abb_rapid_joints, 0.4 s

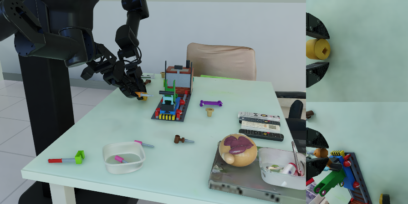R joints -21 -66 79 -135 87 7 40, 265 -70 153, 47 46 -75, -5 86 50, 20. L joints -31 68 -100 -122 -89 3 -54, 193 234 22, 31 0 -95, 0 100 0, 49. Camera 648 -1114 556, -26 89 -37, 96 28 0
T_ROB_R: MoveAbsJ [-20.7,-66.1,78.8,-135.1,87.5,6.7,39.9], vmax, fine, tool0;
T_ROB_R: g_MoveTo 19.7;
T_ROB_L: MoveAbsJ [-31.3,67.7,-99.7,-121.7,-89.0,3.4,-53.8], vmax, fine, tool0;
T_ROB_L: g_MoveTo 49.2;

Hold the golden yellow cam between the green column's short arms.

T_ROB_R: g_MoveTo 0.0;
T_ROB_L: MoveAbsJ [-41.3,64.6,-95.1,-116.1,-66.6,-15.7,-54.5], vmax, fine, tool0;
T_ROB_L: g_MoveTo 48.8;
